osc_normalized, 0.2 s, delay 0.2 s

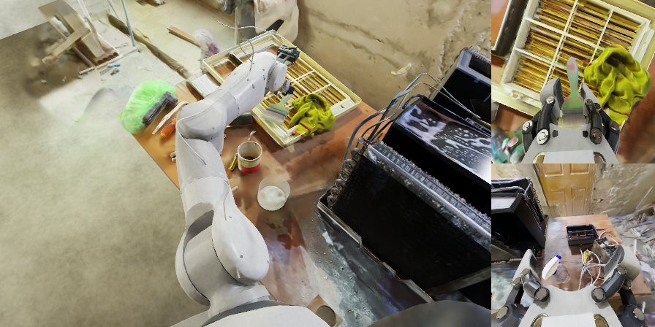R 457 -349 401, 93 26 -27, 26 -96 -1, 126. L 407 813 95, 51 39 -77, 61 -80 0, 33. Camera -22 79 865, 20 52 -83, 93 -36 0

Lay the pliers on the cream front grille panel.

[0.000, 0.000, 0.000, 0.000, 0.000, 0.000, -1.00, -0.169, -0.050, 0.026, 0.018, -0.013, -0.080, 0.39]
